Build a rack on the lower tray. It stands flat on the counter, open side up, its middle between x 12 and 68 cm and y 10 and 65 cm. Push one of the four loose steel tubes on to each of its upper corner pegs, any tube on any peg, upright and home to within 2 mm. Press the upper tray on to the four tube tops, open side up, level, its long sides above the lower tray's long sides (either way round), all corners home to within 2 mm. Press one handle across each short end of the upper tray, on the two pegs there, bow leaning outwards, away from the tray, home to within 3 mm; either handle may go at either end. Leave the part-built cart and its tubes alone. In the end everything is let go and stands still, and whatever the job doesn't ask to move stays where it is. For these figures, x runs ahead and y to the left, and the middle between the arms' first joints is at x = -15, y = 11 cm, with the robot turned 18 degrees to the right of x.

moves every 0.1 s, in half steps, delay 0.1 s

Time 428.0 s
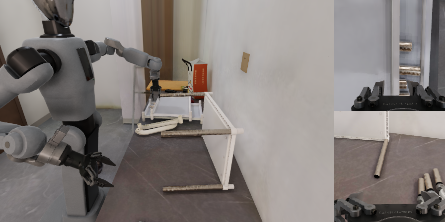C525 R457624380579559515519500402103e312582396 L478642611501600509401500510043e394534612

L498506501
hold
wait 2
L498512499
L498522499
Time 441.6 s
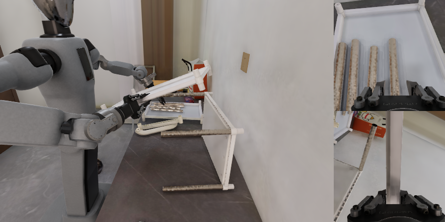C525 R484566430552493585462409516021e369537329 L497642592561579489481500402040e363560605

L505536497e525472515
L500520494e520466516
L492514500
L490510497
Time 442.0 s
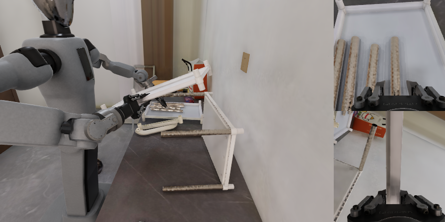C525 R484566430552493585462409516021e369537329 L499646592562578490484500401040e367558606

L495508496
L495508496
L495506496
L495506496
L495506495
L495506495
L495506496
L495506495
L495506495
L495506495
L495506495
L495506495
L497504497
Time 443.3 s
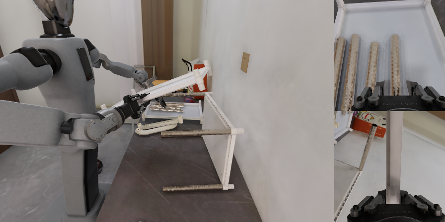C525 R484566430552493585462409516021e369537329 L498647592561579490484500401040e367557606

L497502497
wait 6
L509512498
L517522498
L516520502e541466517
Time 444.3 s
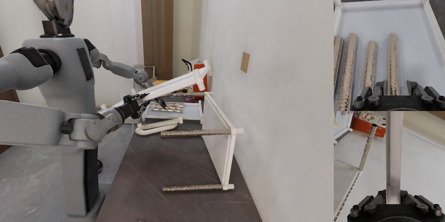C525 R484566430552493585462409516021e369537329 L499649591561579489483500401040e368557607

L509518505e536458518
L500522506
L495522505
L501514504
